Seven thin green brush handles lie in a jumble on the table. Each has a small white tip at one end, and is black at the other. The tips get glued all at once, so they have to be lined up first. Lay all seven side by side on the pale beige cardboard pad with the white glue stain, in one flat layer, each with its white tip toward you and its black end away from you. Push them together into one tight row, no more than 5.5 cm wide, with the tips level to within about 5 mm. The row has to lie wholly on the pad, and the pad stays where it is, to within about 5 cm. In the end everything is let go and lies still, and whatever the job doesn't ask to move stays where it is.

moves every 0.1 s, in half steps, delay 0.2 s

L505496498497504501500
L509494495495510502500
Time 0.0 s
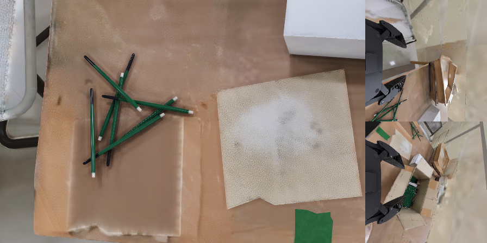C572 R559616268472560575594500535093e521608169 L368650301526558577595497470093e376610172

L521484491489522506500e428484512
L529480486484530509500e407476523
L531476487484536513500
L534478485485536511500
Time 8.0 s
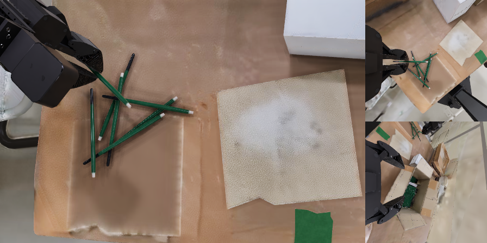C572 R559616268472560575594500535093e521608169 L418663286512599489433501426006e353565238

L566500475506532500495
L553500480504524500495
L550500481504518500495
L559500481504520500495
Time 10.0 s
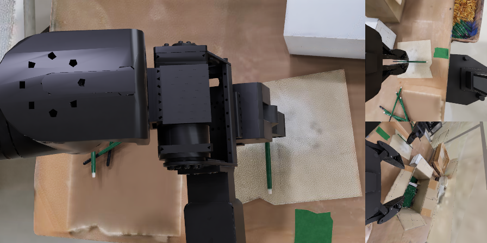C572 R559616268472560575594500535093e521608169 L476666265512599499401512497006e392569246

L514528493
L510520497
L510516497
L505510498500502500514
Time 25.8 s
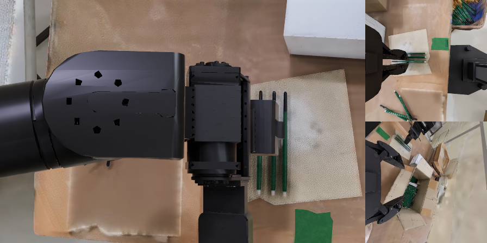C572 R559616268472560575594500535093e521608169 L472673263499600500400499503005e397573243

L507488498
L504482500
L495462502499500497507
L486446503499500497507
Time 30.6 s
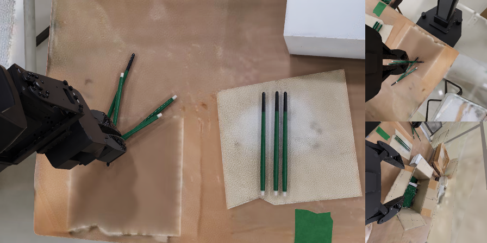C572 R559616268472560575594500535093e521608169 L423669264501600498447502585005e376540252

hold
hold
hold
hold
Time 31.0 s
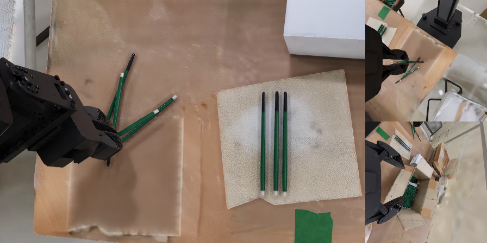C572 R559616268472560575594500535093e521608169 L424666264501600499447502585005e374537252

L500498500500472500496
L500498500500444500496
L501502503500416500496
L500502500497398501496
L498504495497392501496
L500502496498394499496
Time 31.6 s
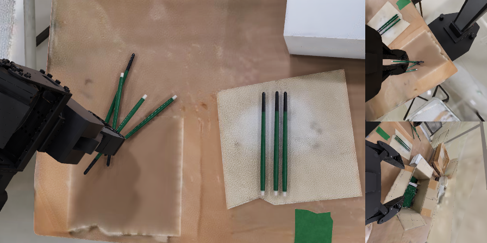C572 R559616268472560575594500535093e521608169 L424665265500600499414501552005e368541250

L502502490498394499496
L504502491498394499496
L505500487496394499496
L506500490496394499496
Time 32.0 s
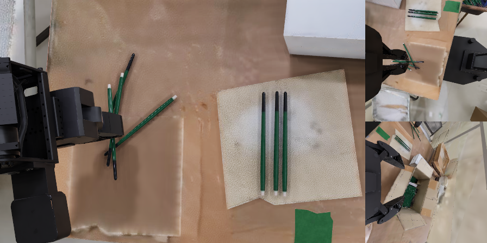C572 R559616268472560575594500535093e521608169 L423665266500600500401500484005e358548246

L507500492498394499496
L511500494498396499496
L516498493498396499496
L517498496501394498496
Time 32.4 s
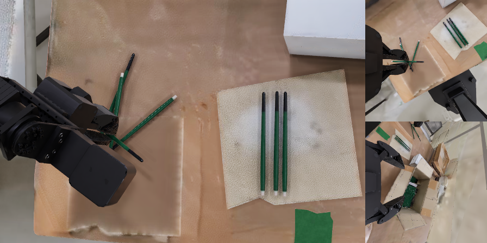C572 R559616268472560575594500535093e521608169 L422666265500600499450499413005e356561241

L519494495500392496496
L516500491497436497496
L506490507500416500496e531492519
L508482507499398502496e526514500
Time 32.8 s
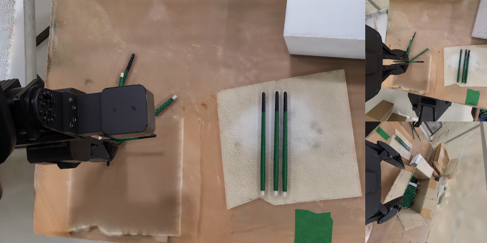C572 R559616268472560575594500535093e521608169 L424667263501600498509498400005e363575237

L507480503499380502496e507522488
L518476498496392500496e505514493
L521472502494402504496e507506498
L534472507492408510496
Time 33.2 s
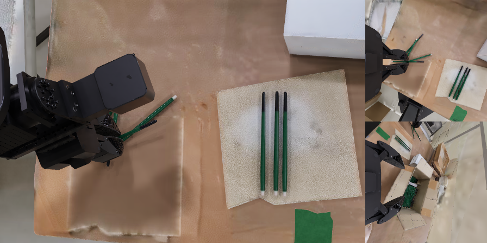C572 R559616268472560575594500535093e521608169 L425669264503600500539499408005e365575238

L549480507489416511496
L564490502489430511496e549506513
L571502496491454507496
L553504495496476505496
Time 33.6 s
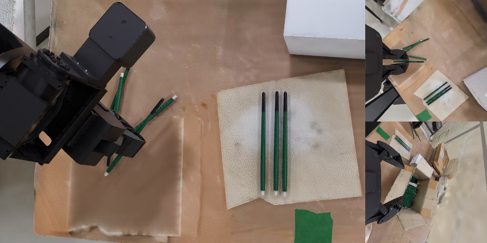C572 R559616268472560575594500535093e521608169 L434665265502600497578497437005e369576238

L553502495497478503496
L563504493497472503496e541496510
L559504491496478500496e536490512
L553504495497480503496
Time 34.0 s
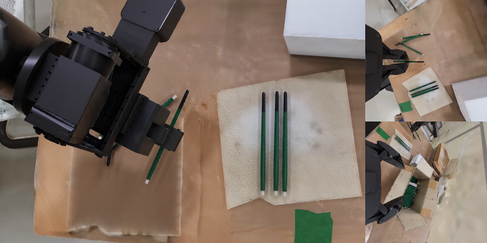C572 R559616268472560575594500535093e521608169 L446665264500600494591497458005e377577240

L561504498497472503496
L559502493497478501496
L557508492496476500496e539494505
L560514496494466500496e543494504
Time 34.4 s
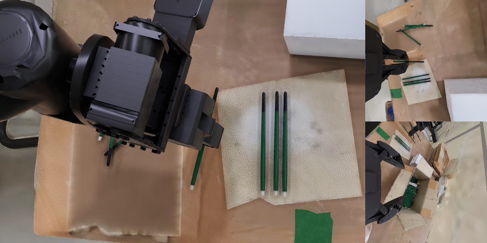C572 R559616268472560575594500535093e521608169 L458666264500600492597498474005e386577241

L546520499497472501496
L530524495497480501496
L517528494497490501496
L515526495
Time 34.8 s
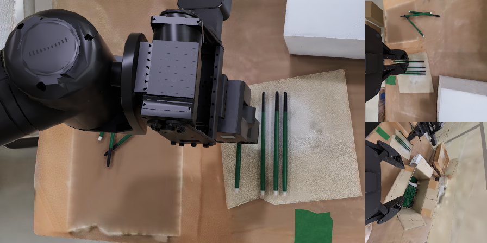C572 R559616268472560575594500535093e521608169 L468668264503599489600497494005e393577240

L510522496e520492504
L510518496e519490506
L504508501501502503514
L500502500502500501506
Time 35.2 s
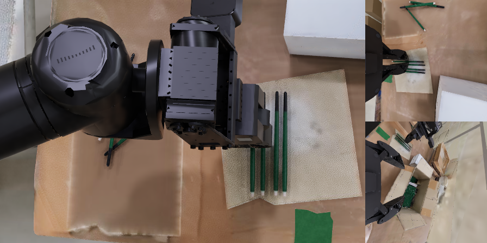C572 R559616268472560575594500535093e521608169 L471673263503599488600496498005e397578240

L500492500
L497486501
L491464501499500502507
L485446500500500500507
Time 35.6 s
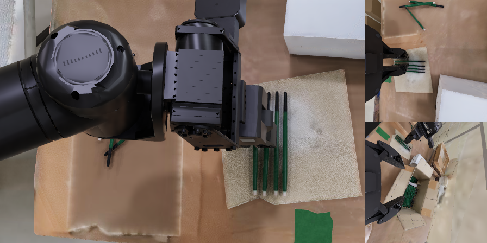C572 R559616268472560575594500535093e521608169 L471673263503599489600497497012e397577240

L492462503501500498506e474478516
L497486503e492484510
L497500503
hold
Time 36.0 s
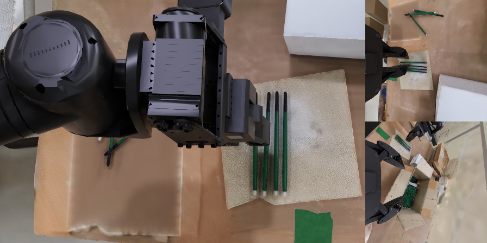C572 R559616268472560575594500535093e521608169 L469665263503599488600496498018e392575242

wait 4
L488502502e491500501
L453506509503504499500e460504499
L406512521507508498500e419506494
L367514527507508498500e387506485
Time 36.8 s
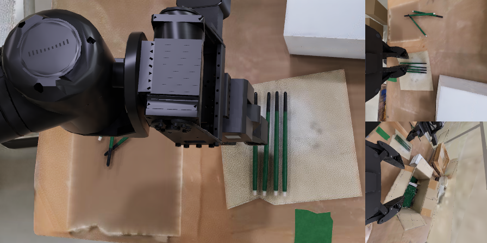C572 R559616268472560575594500535093e521608169 L467666263503599489600497496018e390574242

L347510523508508501500e372500475
L340504518510508502500e371494466
L351498507510508502500e380488461
L376494503509506504500e403486462
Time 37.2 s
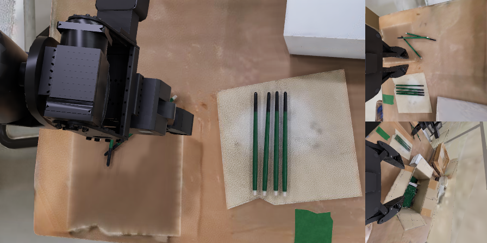C572 R559616268472560575594500535093e521608169 L441668268502600495599498489018e370574239

L423492499506504502500e441490475
L471496497e475496488
L496498499
hold
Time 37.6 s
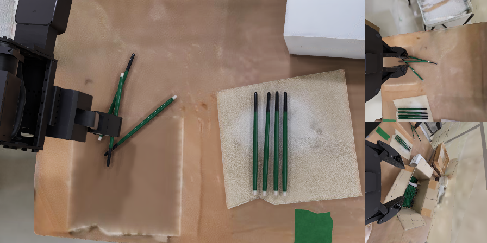C572 R559616268472560575594500535093e521608169 L420667269500600500599500485018e353572234

hold
hold
L499514502
L500530504
L499532502
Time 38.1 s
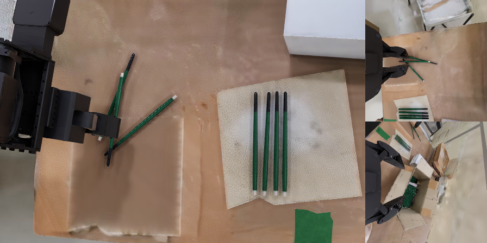C572 R559616268472560575594500535093e521608169 L420668269500600500599500484018e353572233

L501530496
L499520497499500502494
L500512496499500502494
L501506498500502500483
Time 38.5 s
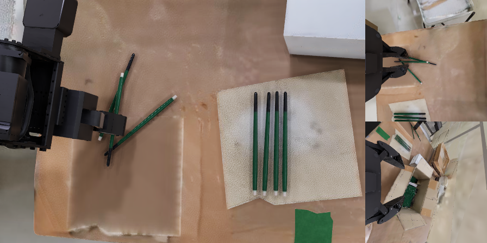C572 R559616268472560575594500535093e521608169 L420673269500600500599500485018e355574233

L501504498500500500486
L499496497500500500492
L499490497
L498468499
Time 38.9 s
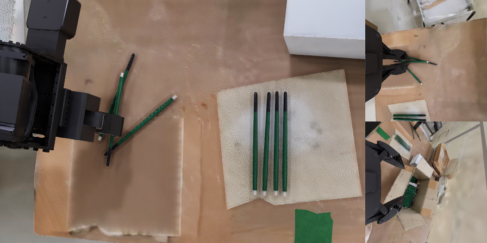C572 R559616268472560575594500535093e521608169 L420674269500600500599500485005e355574233

L499446504
L502460507
L502486507
hold
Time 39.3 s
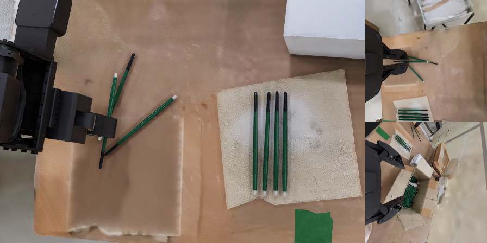C572 R559616268472560575594500535093e521608169 L420667268500600500599500484005e353572233

hold
L498500499500530500496
L498500499500558500496
L500498504499586502496
L500498506501604503496
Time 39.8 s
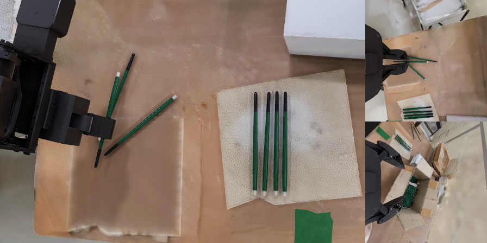C572 R559616268472560575594500535093e521608169 L420667268501600500595499470005e354571235

L502494507501610503496
L501494503499610502496
L505494498500616500496e517412539
L498494495501630503496e512386539
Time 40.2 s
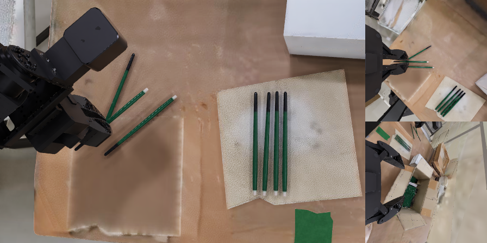C572 R559616268472560575594500535093e521608169 L420667269501600500555500416005e363564243

L488494491500644506496e514374536
L478498480498648510496e517378528
L468500477497632512496e519398518
L462502481497604512496e517424511
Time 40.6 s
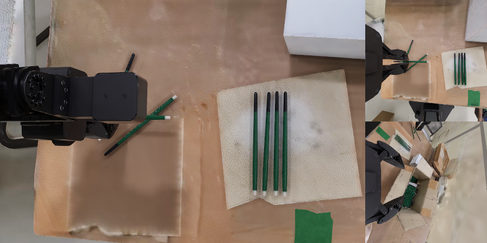C572 R559616268472560575594500535093e521608169 L425666271505600502483503402005e365549248

L483502495500558506496
L504502501501528503496
L535500499501528503496
L557500497499536502496
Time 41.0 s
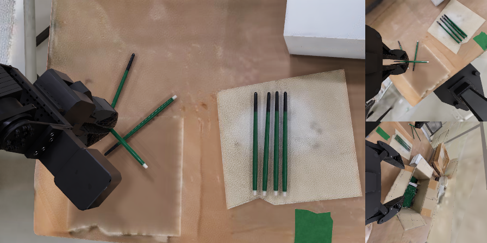C572 R559616268472560575594500535093e521608169 L422666268501600500429500430005e369536251

L572500496500536500496
L571500500502532501496
L560502496500526500496
L562500497500526500496e532522502
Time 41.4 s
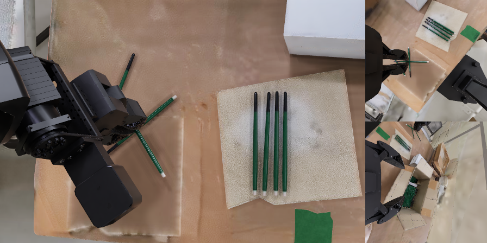C572 R559616268472560575594500535093e521608169 L433666267500600500415500448005e378536252

L566500496500528500496e532530502
L566500492499524497496
L566502496501524498496
L570502498500528500496
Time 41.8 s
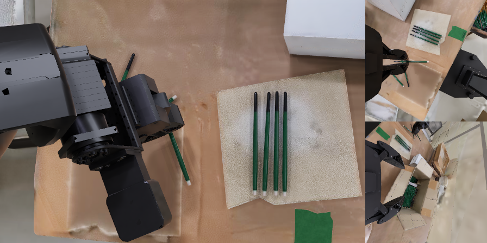C572 R559616268472560575594500535093e521608169 L445666266500600500406500466005e386540253

L562502495500526500496e529536497
L561506498502528501496e524544493
L568514492499532497496
L558516495499530497496
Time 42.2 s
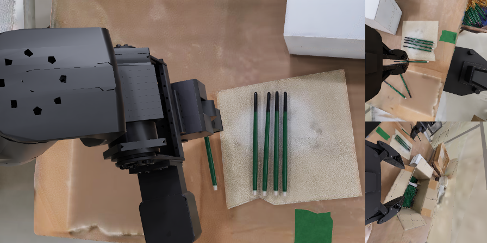C572 R559616268472560575594500535093e521608169 L457667266499600501401499484005e394544252

L537518500500522500496
L519522501500510500496e503550488
L519526495
L515522495
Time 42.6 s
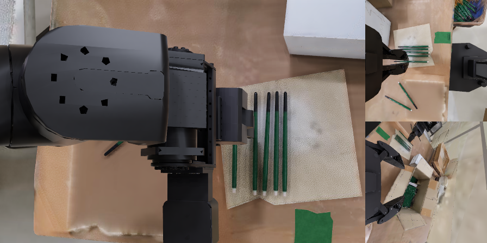C572 R559616268472560575594500535093e521608169 L465670266499600501400499503005e400551251

L513514499
L512506498500500500514
L505502498500500500506e488528493
L503492497e481524494
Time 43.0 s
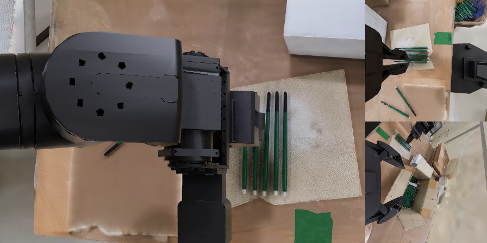C572 R559616268472560575594500535093e521608169 L467674266500600500400500503005e400557249

L503486497
L496464499499498497507
L486446499500500500507
L490460504500500500506
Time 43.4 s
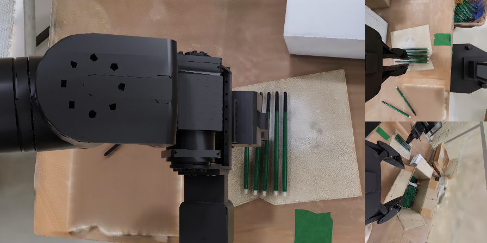C572 R559616268472560575594500535093e521608169 L468672265500600500400500503012e398561248

L499484504e485504500
Le491512496
hold
hold
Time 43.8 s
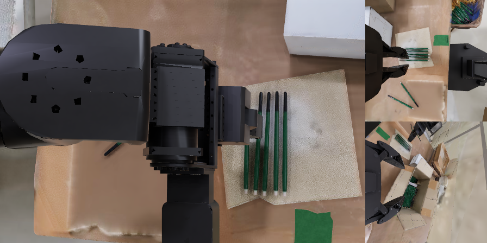C572 R559616268472560575594500535093e521608169 L466666265500600500400500503018e394558250

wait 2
L497500507503504499500e496498500
L490500524510514496500e487486506
L479500543521528491500e475470509
L461500549525544491500e463454513
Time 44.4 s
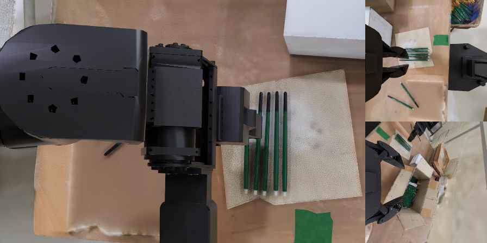C572 R559616268472560575594500535093e521608169 L466666266501600502400501506018e392558250

L441500541524554493500e456444513
L422500527519560497500e451438511
L403502507513562501500e448434505
L388502490505558504500e448434501
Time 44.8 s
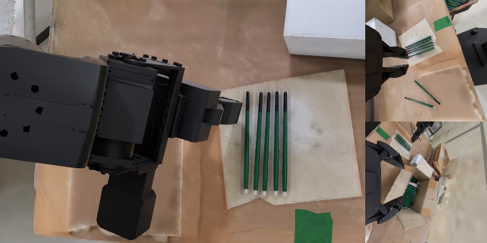C572 R559616268472560575594500535093e521608169 L459666275512598516408505539018e385549252

L376502472496552509500e451438498
L380500467491544512500e457446494
L400498469492532510500e466460493
L436498481495518507500e478474496
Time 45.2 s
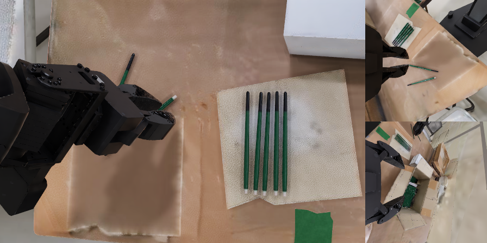C572 R559616268472560575594500535093e521608169 L438666272516598511431503572018e376538252

L472498489497506503500e492488499
L493498497
hold
hold
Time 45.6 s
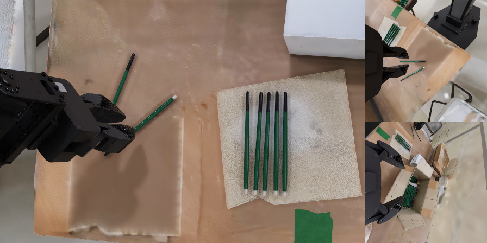C572 R559616268472560575594500535093e521608169 L428666269514599506440503580018e372533251

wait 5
L502514501
L504528501
L506536500
L506538500
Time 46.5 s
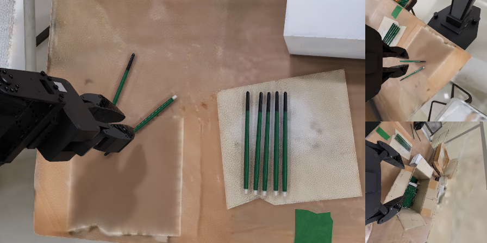C572 R559616268472560575594500535093e521608169 L428667269514599506439503580018e373534251

L506532502
L504528501e501532498
L504518500500500500495e494528498
L506512500500500500495
